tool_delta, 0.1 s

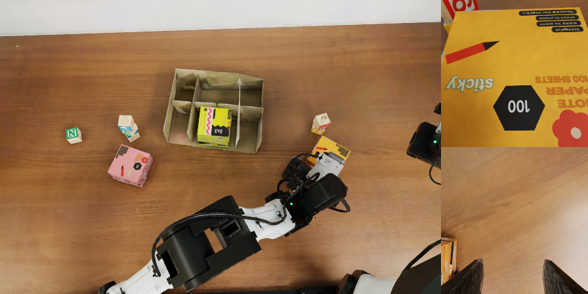R 434 718 278, 16 93 33, 89 0 -46, 44. L 255 881 282, 44 58 68, 84 1 -55, 100. Camera 899, 1 93 37, 100 -1 0

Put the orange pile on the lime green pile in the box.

R500500500500500500501 L499500501500501499501
